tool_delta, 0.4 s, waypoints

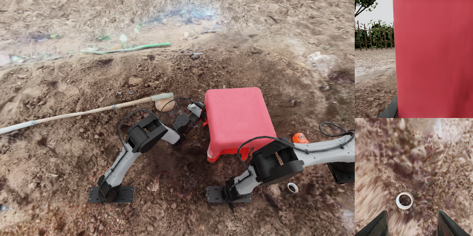R 584 690 195, 35 93 -12, -9 -10 -99, 46. L 151 735 574, 67 -28 69, 72 1 -69, 15. Camera 1296, 0 84 55, 100 0 0

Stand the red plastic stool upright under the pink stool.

R499501500500500500501 L472497491500497498485
